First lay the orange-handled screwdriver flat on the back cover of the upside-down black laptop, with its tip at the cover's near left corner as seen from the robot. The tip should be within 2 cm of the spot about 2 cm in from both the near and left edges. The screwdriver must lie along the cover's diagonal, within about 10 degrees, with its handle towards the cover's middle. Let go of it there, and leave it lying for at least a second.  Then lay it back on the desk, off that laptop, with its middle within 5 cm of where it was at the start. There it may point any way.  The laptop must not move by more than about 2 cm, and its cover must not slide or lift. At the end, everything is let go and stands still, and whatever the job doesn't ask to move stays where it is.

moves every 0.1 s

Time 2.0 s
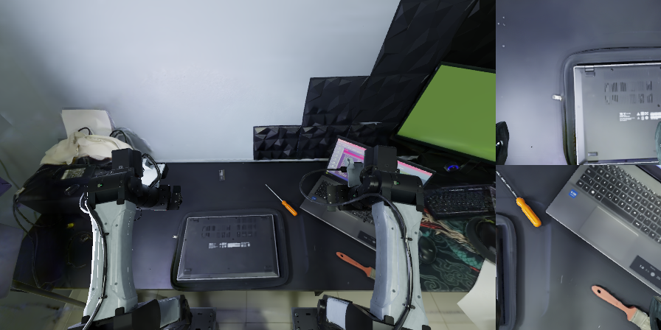C549 R569643338502589545600499497098 L433644343503589545600498498098

R496504505499498500495
R492507509499497500495
R486517518498495500492
R480525524497493500495
R482525524497494500500
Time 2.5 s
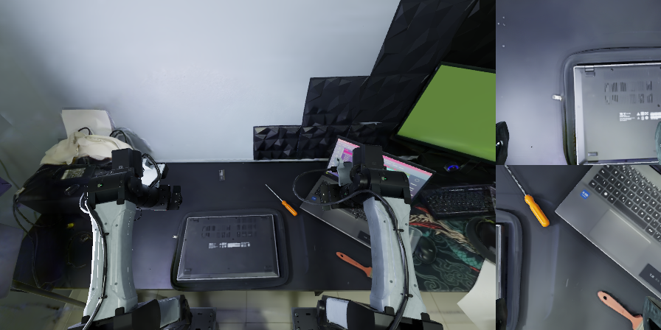C549 R564648342498591542600500505089 L433644343503589545600498498098

R484526525498494500495
R484527525500495500495
R484527523500495500500
R483530524499494500494
R484531526499493499494
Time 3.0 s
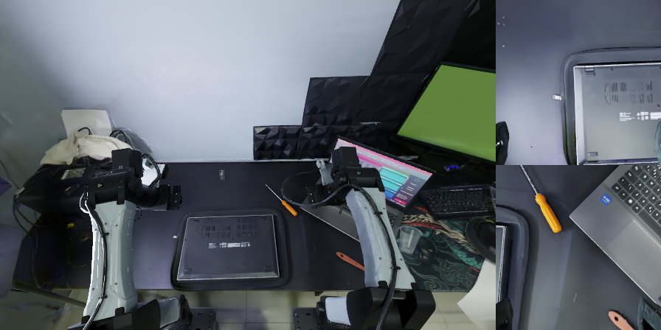C549 R558659350494592538599500514081 L433644343503589545600498498098

R486527522500494499500
R486529521499493499494
R485530521500492499495
R488525517500493499500
R487529517499491499495
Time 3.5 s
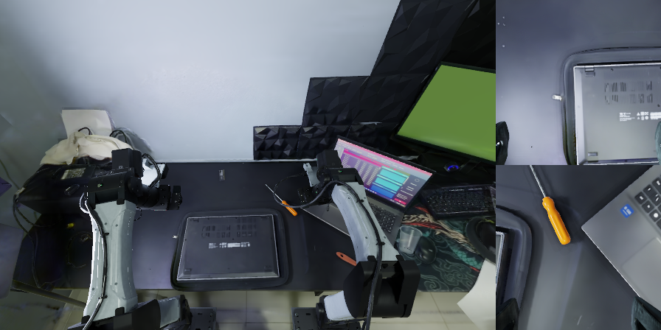C549 R553671357492593535598500522074 L433644343503589545600498498098

R486530518499490499495
R484534519498488499492
R483538517497488499494
R484535516497487499492
R484533514498487500494
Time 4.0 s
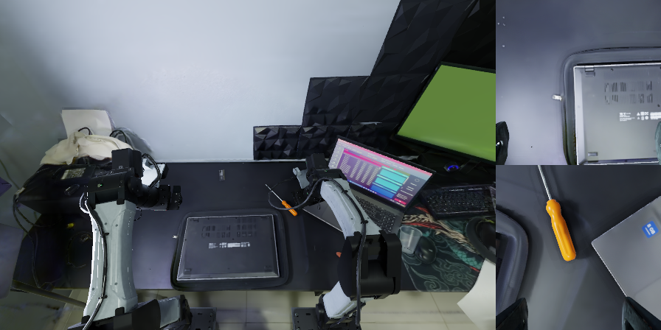C549 R549684364491595530594499533061 L433644343503589545600498498098

R485530513498486500492
R485529510497486500494
R486528509497486500495
R487526507496486500500
R489517504498489501500
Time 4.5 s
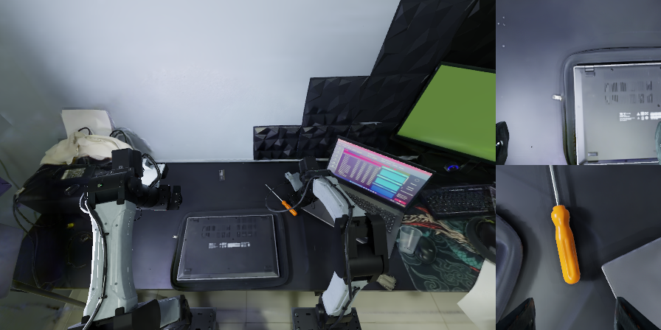C549 R546695368489596525589498546053 L433644343503589545600498498098

R490514503498490501500
R489511504498490501500
R490512502497491501500
R490512502497492501500
R491508503499493502500
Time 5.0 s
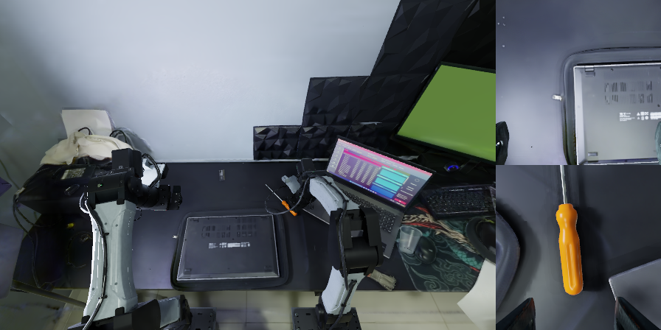C549 R545700369488597522585499553053 L433644343503589545600498498098

R491506504499493502500
R490507504499494502500
R491508503499494502500
R491507503499495502500
R491505502499496502500
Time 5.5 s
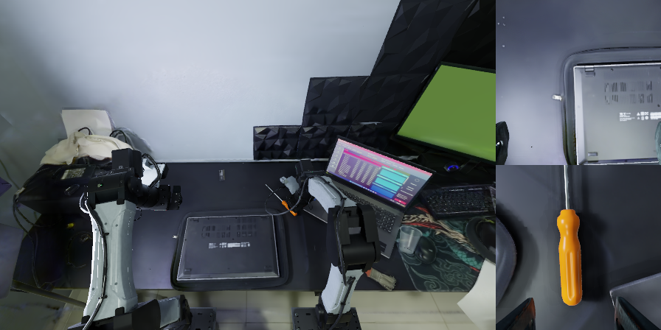C549 R545702370487597521582498557053 L433644343503589545600498498098

R492504501499497502500
R492503500499497502500
R493502500499498502500
R493502499498498502500
R493502498498498502500
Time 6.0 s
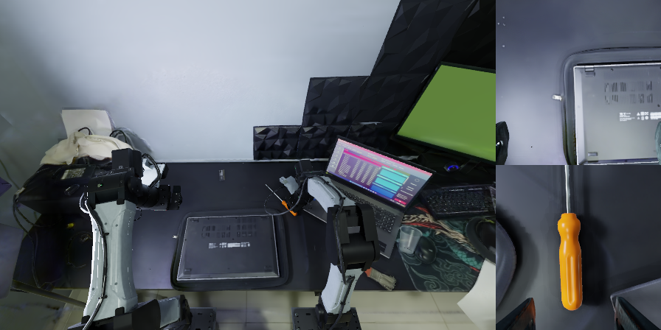C549 R544703370487597521582498558053 L433644343503589545600498498098

R494502499498498502500
R496500499
R498499499
hold
hold
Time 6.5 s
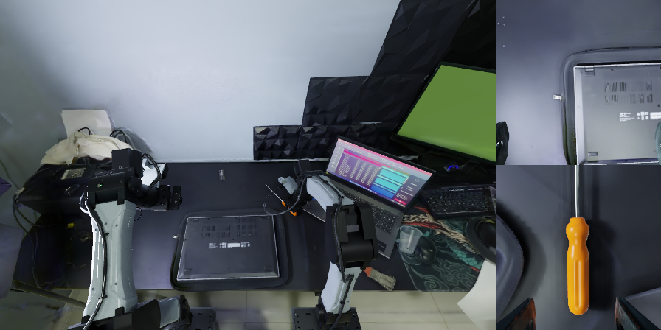C549 R543703370485597520581501559053 L433644343503589545600498498098

hold
hold
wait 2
R500505502
R500509503
R499516505
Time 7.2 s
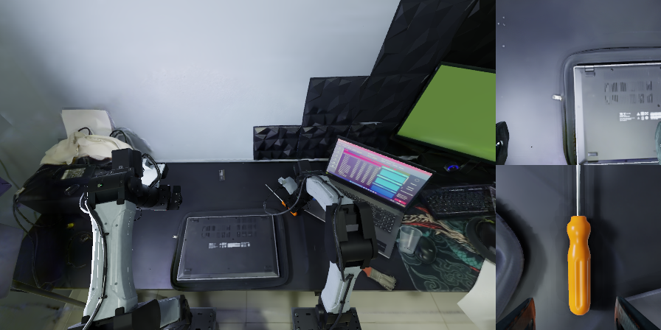C549 R543704370485597519581501559053 L433644343503589545600498498098

R498519506
R499516505
R499516503
R499516502
R499516500
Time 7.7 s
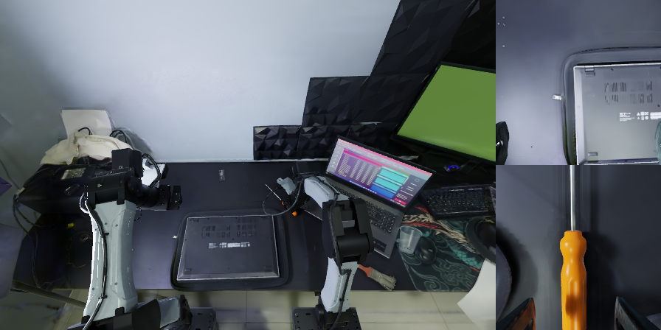C549 R542708373485597520580500559053 L433644343503589545600498498098

R499517499
R500516498
R500515498
R500514498
R500514498
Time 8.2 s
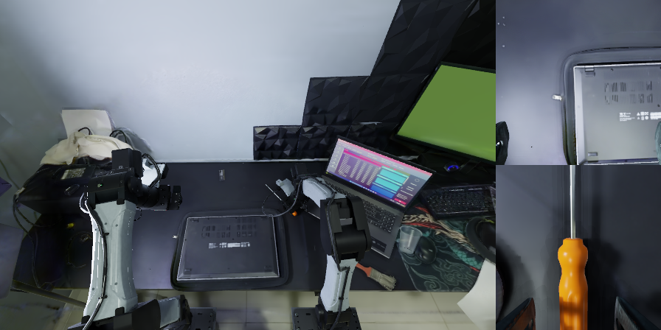C549 R541711374485597520580500560053 L433644343503589545600498498098

R500513497
R501512496
R501510496
R501509496
R501508496
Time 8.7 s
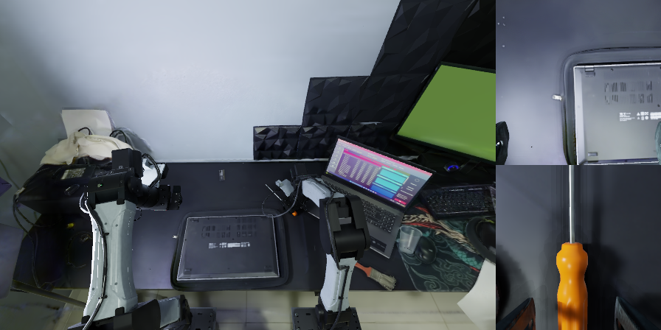C549 R541712374485597521580500560053 L433644343503589545600498498098

R501508496
R501508495
R501507496
R501505497
hold
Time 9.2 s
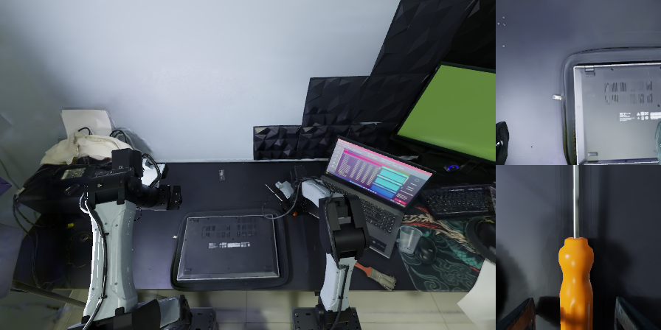C549 R541715373485597519580501560053 L433644343503589545600498498098

hold
hold
hold
R501499500500500499460
R501500500500500499460
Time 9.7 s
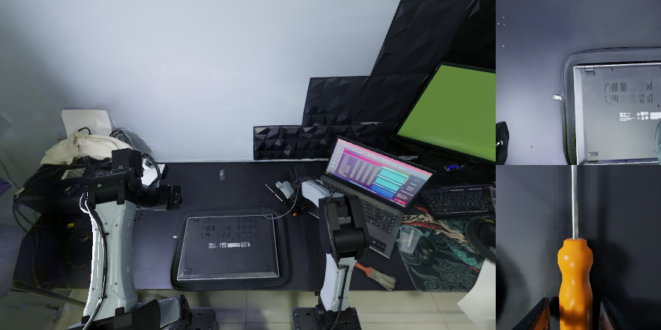C549 R541715373485597520581501559026 L433644343503589545600498498098

R501500500500500499467
R501500500500500499482
R501499500500500500482
R501500500500500500482
R500493499
R499486499500498500490
R489471493500493500490
R479456488501488500490
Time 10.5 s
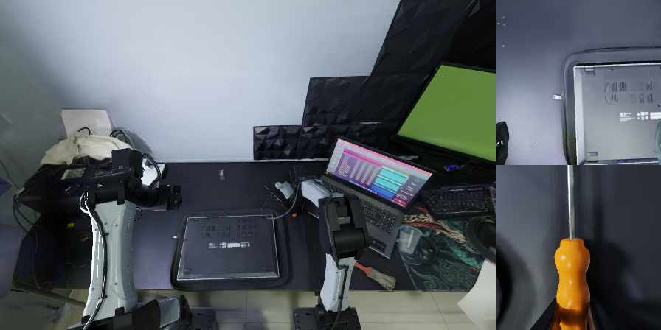C549 R540714371485598516579502561019 L433644343503589545600498498098

R469451484502484500490
R465449484504483501490
R466455483504483501490
R466465480503483501490
R465470479502483502490
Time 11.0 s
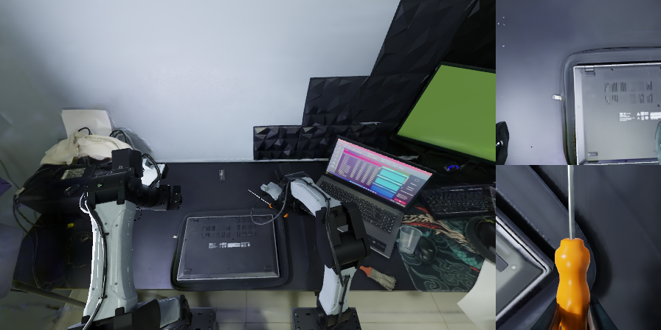C549 R526703364483598513565501576019 L433644343503589545600498498098

R466472481503484502490
R465473481503483503490
R463474481504482503490
R466475484504484504490
R464476483504483504490
